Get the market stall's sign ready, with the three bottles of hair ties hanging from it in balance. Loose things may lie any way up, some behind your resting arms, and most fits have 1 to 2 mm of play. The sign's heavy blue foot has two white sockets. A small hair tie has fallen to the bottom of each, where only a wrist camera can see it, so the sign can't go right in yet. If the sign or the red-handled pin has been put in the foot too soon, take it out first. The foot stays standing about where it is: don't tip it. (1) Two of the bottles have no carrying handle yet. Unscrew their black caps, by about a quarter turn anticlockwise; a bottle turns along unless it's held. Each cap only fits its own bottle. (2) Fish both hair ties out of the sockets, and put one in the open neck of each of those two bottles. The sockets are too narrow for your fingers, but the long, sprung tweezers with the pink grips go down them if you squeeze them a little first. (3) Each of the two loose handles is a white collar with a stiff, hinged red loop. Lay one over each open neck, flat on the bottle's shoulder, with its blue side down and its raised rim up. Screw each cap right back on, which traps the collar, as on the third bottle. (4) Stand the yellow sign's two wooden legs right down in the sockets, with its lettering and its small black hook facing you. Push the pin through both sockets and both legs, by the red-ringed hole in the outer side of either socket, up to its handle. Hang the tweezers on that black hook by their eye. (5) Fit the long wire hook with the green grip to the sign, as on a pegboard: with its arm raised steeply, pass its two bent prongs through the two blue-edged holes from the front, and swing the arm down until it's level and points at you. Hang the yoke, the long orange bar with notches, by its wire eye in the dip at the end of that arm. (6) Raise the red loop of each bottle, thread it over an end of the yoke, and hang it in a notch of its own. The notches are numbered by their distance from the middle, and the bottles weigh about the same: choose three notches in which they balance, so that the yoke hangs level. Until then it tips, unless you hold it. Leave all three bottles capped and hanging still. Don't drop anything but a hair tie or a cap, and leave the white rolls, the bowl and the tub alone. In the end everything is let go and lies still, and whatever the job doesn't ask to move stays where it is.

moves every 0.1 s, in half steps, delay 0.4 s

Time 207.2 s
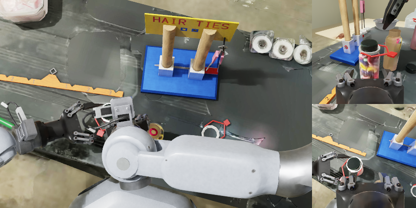C578 R483737294492592538598499522059e578653252 L466762300584542533536500407076e370661228

R571496493499486498500e559438480 L480488489
R571498493498486499500e553432483 L489494491
R573498494498486499500 L498498494
R573500494498486499500 L503500495
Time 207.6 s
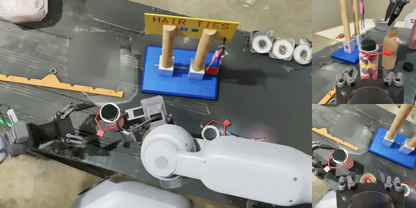C578 R498737293489593535595499531067e591644246 L461760298585542533536500407080e368658226

R568514492498486499505 L503500495
R565524495498488499505e526448491 L503500495e505506486
R566532492497490497500e518450499 L503500495e506506484
R560542500499490496500 L503500495
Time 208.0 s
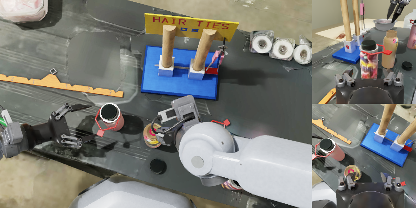C578 R512738291486594532592500540068e602633241 L459759297584542533536501407080e366657225

R549556497498492499500 L503500495
R545560496498494499500 L502500493
R544564494497494497500e492500515 L502502493
R540566495497494497500e489502520 L502502493
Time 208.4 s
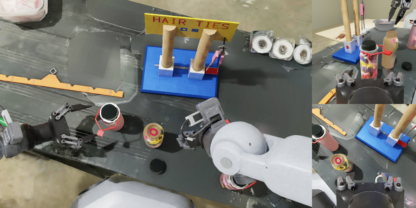C578 R524743290484594529588500548072e607625238 L459759297585542533536500407080e367657224

R537558500499494498500 L503502495
R527538499 L503502495
R519532495498496499500 L503502495
R512530499 L503502495e505506488
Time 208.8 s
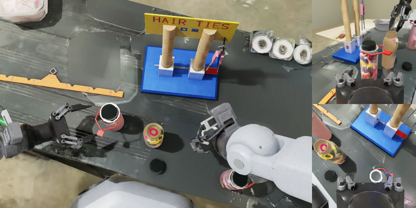C578 R532755289483595526585501552072e607625238 L459759297585542533536500407080e367657224

R516530500500496500500 L503502495e506506486
R513526496
R512520497
R508516498499498498500 L499502496
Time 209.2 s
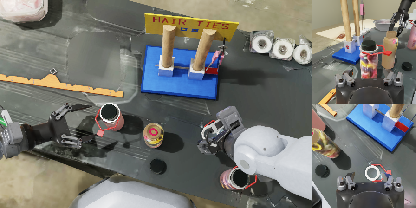C578 R537763289483595525584500555073e606627239 L460759297585542532536500407080e367657223

R506514498 L499502496
R504512499498496501500
R506512498
R509512502
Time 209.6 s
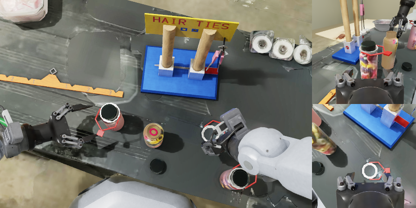C578 R540768288483595525583500556073e605629240 L460759297585542533536500407080e368658222

R502508499
Le504504491
Le504504491
hold
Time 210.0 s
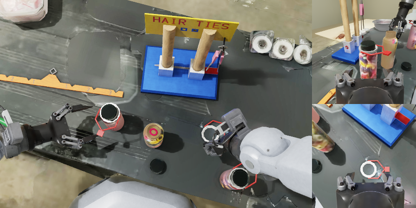C578 R541770288483595524582501557073e604629240 L460759297585542532535500407080e368658222

hold
hold
hold
hold
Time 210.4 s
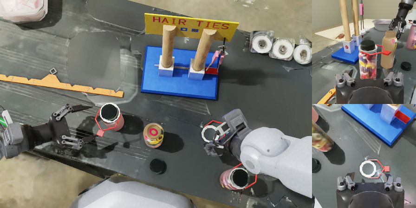C578 R542772288483596524582501557073e604630241 L460759297585542532535500406080e368659221

R499504502
R497510503
R499512504
R499512504
R500514506502500499500
R499512504
R501512504502500499494
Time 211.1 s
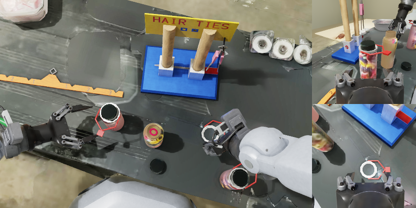C578 R541773288482595524582501557073e603631241 L460759297585542532535500407080e368659221

R500512506502500499494
R499512502
R499512504
R500512506
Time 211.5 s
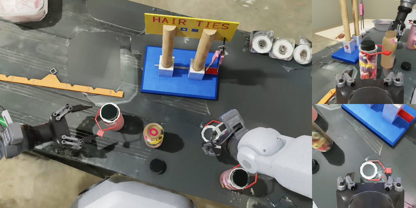C578 R541775289482595524582500558073e602632242 L460759297585542532535500407080e368659221

R500512506
R497512505
R497512505
R497510505
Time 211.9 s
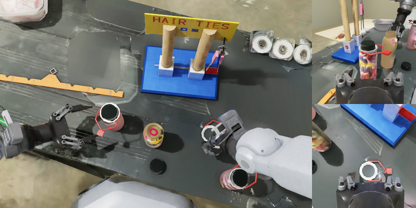C578 R541777290483595525582500558067e601634242 L460759297585542532535500407080e368659221

R500512506
R499514504
R499510504
R501508504
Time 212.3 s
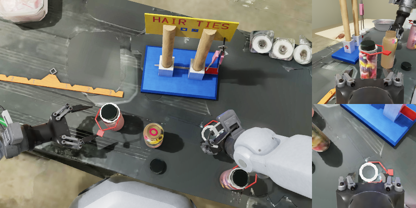C578 R540780290483595525582500558067e599636243 L460759297585542532535500407080e368659221

R499508504
R499510502
R499510502
R501510502
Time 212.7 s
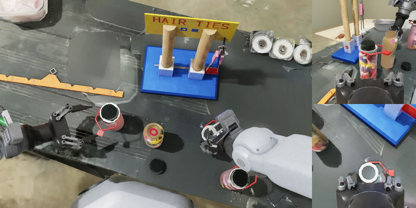C578 R540782291483595525582500558067e598637244 L460759297585542532535500407080e368659221

R502512499
R500500500
R500500500500500500500
hold
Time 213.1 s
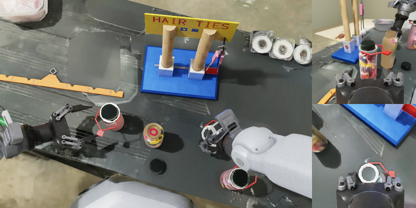C578 R540784292482595525582500558067e597638244 L460759297585542532535500407080e368659221

hold
R503496497
R507494494
R505496496499500498460
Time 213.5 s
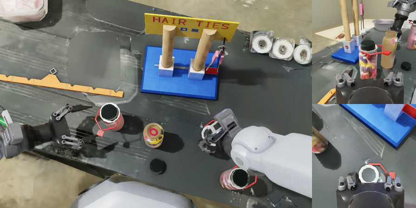C578 R539783292482595525582500558067e597638245 L460759297585542532535500407080e368659221

R502498499499500498460
R498498501500500500460
R500498500500500500460
R500498500500500500460
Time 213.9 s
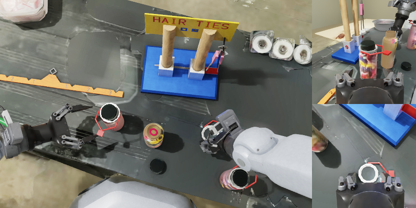C578 R540783291482595525582500558062e598638244 L460759297585542532535500407080e368659221

R500500500500500500460
hold
hold
hold
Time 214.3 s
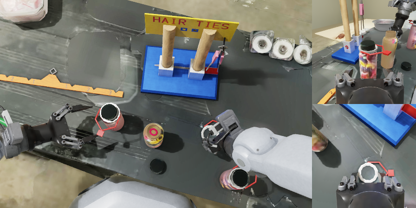C578 R540783291482595525582500558051e598637244 L460759297585542532535500407080e368659221

hold
R493456498500504500490
R486410495500508500490
R457396493501520502490
R432406486501530504490
R418416473499532504490
R422420474499534502490
R421420476501534504490
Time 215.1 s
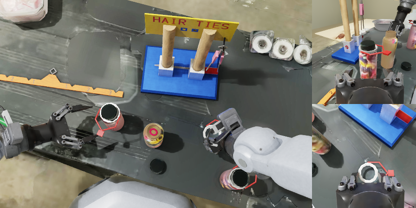C578 R540772290485595526585499553051e602633242 L460759297585542532535500406080e368659221

R421420476501534504490
R422422474499534504490
R421422478501534504490
R423430478501534504490
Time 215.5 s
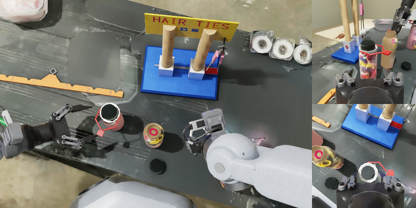C578 R529758287492595529595498532051e604633239 L460759297585542532535500406080e368659221

R423438476499534504490
R432464477499532502490
R439484482501526502490e438526546
R456498483499522502490e448510545
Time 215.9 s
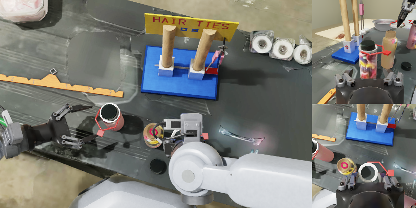C578 R514741282501595531600499502051e598639243 L460759297585542532535500406080e368659221

R471504493500516500490
R480510495499512498490
R481512493499510498490e467498530
R484510496500510500490e470486535
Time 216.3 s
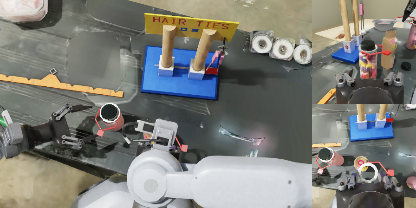C578 R501734277505595529598501480051e586647250 L460759297585542532535500406080e368659221

R488506501502506499490
R491506498500506500490
R488506495500508500490
R488508495500508500490e475494521
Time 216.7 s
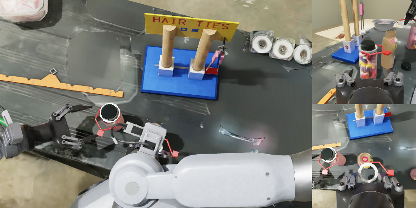C578 R497736276508596528596500471051e579648255 L460759297585542532535500406080e368659221

R489506499e478486525
R499500504
hold
hold
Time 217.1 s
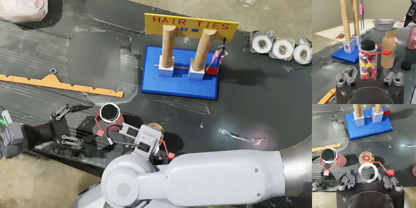C578 R494737275510595528594501466051e576648258 L460759297585542532535500406080e368659221

hold
R504502515487502504490
R510504528475502507490
R519500553475504509490
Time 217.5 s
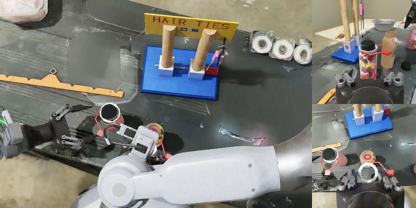C578 R494738275510595528594501465051e574646261 L460759297585542532535500406080e368659221

R518502549474502511490e527460507
R517502545478502510490e520462511
R519500545483502507490
R512502530483502505490
R508502523492502502490
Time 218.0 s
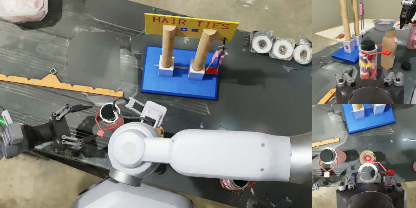C578 R495738278506599513594499465051e578644259 L460759297585542532535500406080e368659221

R505500519495502504490
R504500513491500505490e502514491
R508502521490502503490e501518489
R506504515488502503490
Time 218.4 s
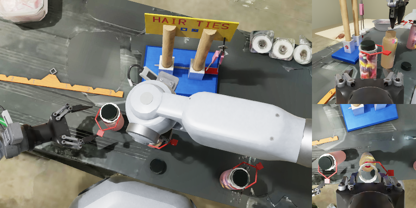C578 R497739285499600497594499465051e581639261 L460759297585542532535500406080e368659221

R504502515489502505490
R504502515493502504490
R503500510
R499500504e498512492
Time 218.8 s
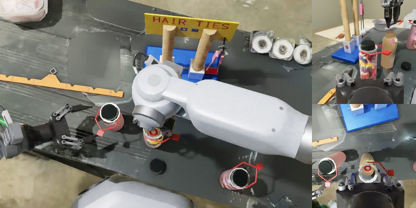C578 R498739287497600490594499465051e581640260 L460759297585542532535500406080e368659221

Re498512492
hold
hold
hold
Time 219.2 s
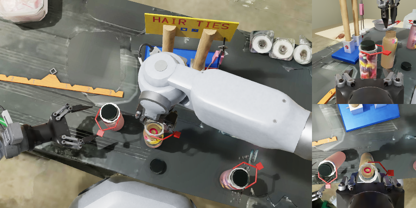C578 R499739289495599486593500464051e581641260 L460759297585542532535500406080e368659221

R502500499
hold
R502504499
R500508500
R499512498e499518488
R499512498e498520486
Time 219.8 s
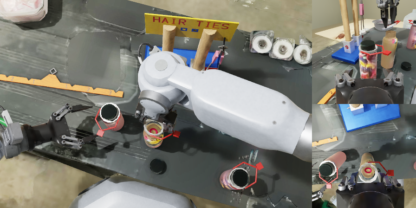C578 R499739289495599486593500464051e581642259 L460759297585542532535500406080e368659221

R497512497
R500512500
R496508495504500499490
R493502489508500498490
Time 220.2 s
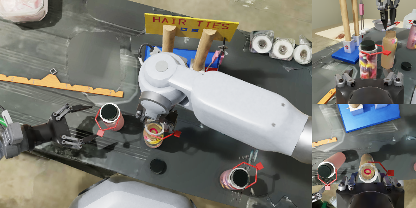C578 R499741289495599486593500464051e580644258 L460759297585542532535500406080e368659221

R489500482508498498490
R493500481508498498490
R494502487513498496490
R496504493519500495490
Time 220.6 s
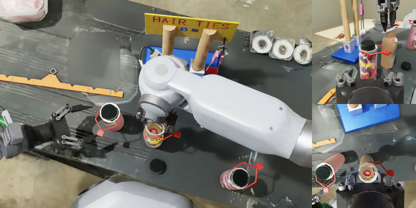C578 R499743289496599488593500464051e580645257 L460759297585542532535500406080e368659221

R495504489519498493490
R495504489519498493490e495488512
R493502489519498493490e492486517
R496502495521498492490
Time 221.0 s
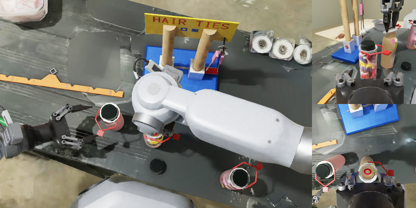C578 R499743288499600498593500464051e581646256 L460759297585542532535500406080e368659221

R496504493519498493490
R495504489519498493490
R497506488519498493490e481492520
R500500500500500500490
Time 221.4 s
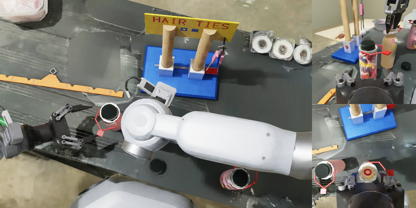C578 R498744288505599513593500464051e579645257 L460759297585542532535500406080e368659221

R500500500500500500490
R507500509506504498490
R495502491
R495502491502498499490
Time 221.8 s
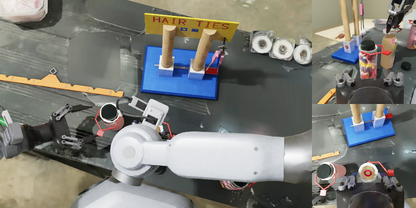C578 R497743287509596525593501464051e577645259 L460759297585542532535500406080e368659221

R495504489504496499490
R494508485505496496490
R494506485505498496490
R495510491e491494511
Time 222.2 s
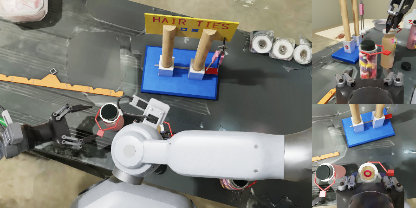C578 R498744288510596526593501463051e577644260 L460759297585542532535500406080e368659221

R500510500e496490509
R504510507
R503510503
R500512500
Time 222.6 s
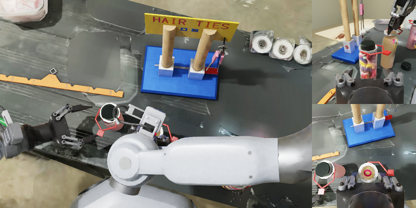C578 R497745286511595530593500464051e575645261 L460759297585542532535500406080e368659221

R498512499
R497512497
R499512498
R500500500
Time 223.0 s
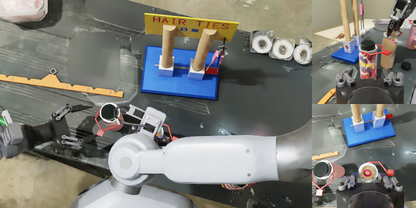C578 R498747287511595530593500464051e574644262 L460759297585542532535500406080e368659221

hold
hold
hold
R500500500500500500514
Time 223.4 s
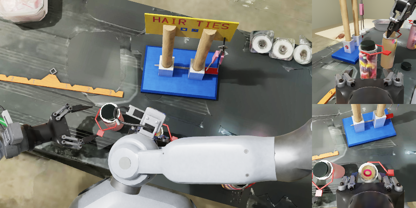C578 R498748287511595530594500465051e574645262 L460759297585542532535500406080e368659221

R500500500500500500513
R500500500500500500511
hold
hold
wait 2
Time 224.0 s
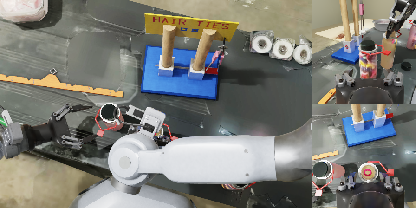C578 R498748287511595530594500465060e574645262 L460759297585542532535500406080e368659221

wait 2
R503458497502494499500
R507418494502490499500
R510434485503476503500
R514470477505464503500
R528494465504462499500e542450495
R524496466504462501500e538450496
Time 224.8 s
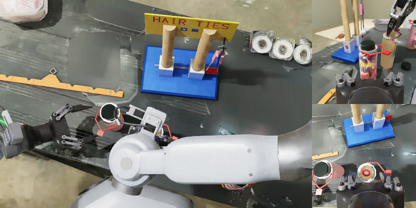C578 R499743287511595530594499467063e576642262 L460759297585542532535500406080e368659221

R527498470504462501500
R528500467502462499500
R526502468502462499500
R525504470504464501500
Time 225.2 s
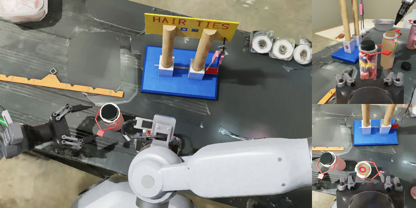C578 R502737283502593536599502490063e584633261 L460759297585542532535500406080e368659221

R522514467504464501500
R521522465504462499500
R511542466502466499500
R504560468502470499500
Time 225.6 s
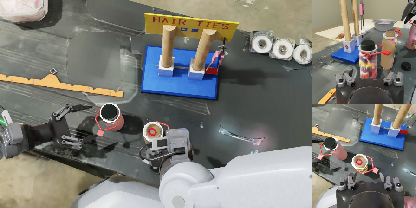C578 R507737278491592538598502518063e592624259 L460759297585542532535500406080e368659221

R501554475501480498500
R498556478501486498500
R485564481502486499500
R488570478500486500500
